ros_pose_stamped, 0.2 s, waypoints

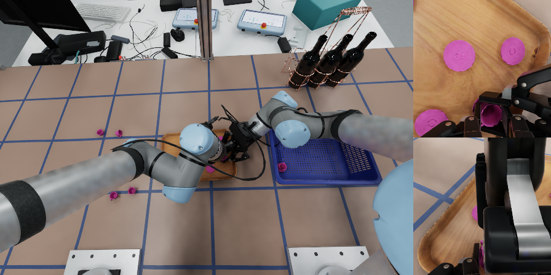R 438 -55 20, -37 64 -68, 87 50 0, 35. L 439 -51 30, 15 -25 -96, 48 -83 30, 28. Camera 225 -13 697, 41 3 -91, -2 -100 -5
right_pose: {position: {x: 0.4376, y: -0.0550, z: 0.0197}, orientation: {x: -0.459, y: -0.792, z: -0.199, w: 0.349}}
right_gripper: {position: 0.0345}
left_pose: {position: {x: 0.4388, y: -0.0513, z: 0.0302}, orientation: {x: 0.955, y: 0.256, z: 0.040, w: 0.144}}
left_gripper: {position: 0.0275}

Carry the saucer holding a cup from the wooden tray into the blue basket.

right_gripper: {position: 0.0256}
left_pose: {position: {x: 0.4370, y: -0.0495, z: 0.0386}, orientation: {x: 0.955, y: 0.256, z: 0.039, w: 0.144}}
left_gripper: {position: 0.0425}
